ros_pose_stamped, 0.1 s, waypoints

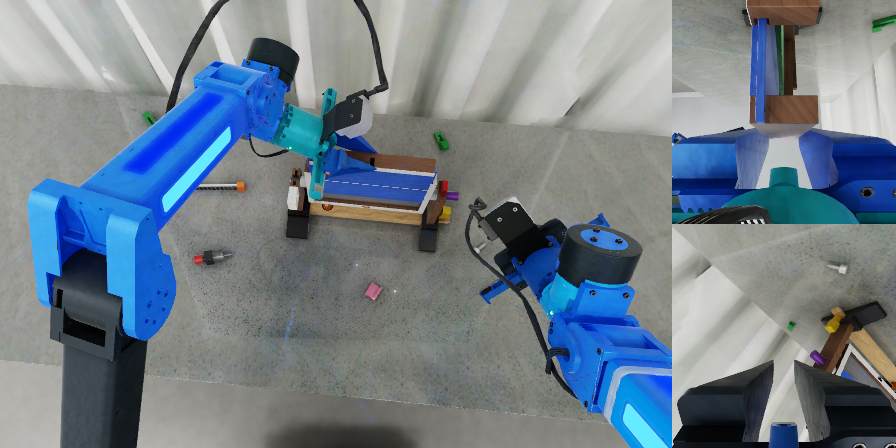R 369 -254 184, 77 -1 -64, -43 73 -52, 18. L 467 -36 203, -5 -86 -51, 100 -8 3, 24. Camera 138 -2 750, 38 2 -92, 4 -100 0
right_pose: {position: {x: 0.3687, y: -0.2536, z: 0.1843}, orientation: {x: -0.330, y: 0.844, z: -0.157, w: 0.393}}
right_gripper: {position: 0.0181}
left_pose: {position: {x: 0.4667, y: -0.0363, z: 0.2033}, orientation: {x: 0.643, y: 0.584, z: -0.354, w: 0.347}}
left_gripper: {position: 0.0240}

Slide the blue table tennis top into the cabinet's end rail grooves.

right_pose: {position: {x: 0.3677, y: -0.2537, z: 0.1843}, orientation: {x: -0.332, y: 0.843, z: -0.157, w: 0.394}}
right_gripper: {position: 0.0174}
left_pose: {position: {x: 0.4667, y: -0.0363, z: 0.1833}, orientation: {x: 0.640, y: 0.583, z: -0.356, w: 0.351}}
left_gripper: {position: 0.0133}
